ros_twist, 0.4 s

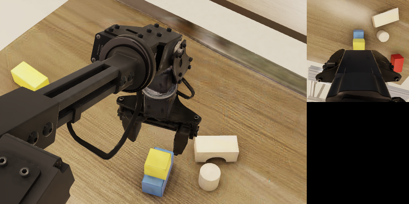R 252 49 114, -3 -1 -100, 32 -95 0, 50. Camera -1 -133 592, 49 36 -80, 59 -80 0

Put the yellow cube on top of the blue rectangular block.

finished: true
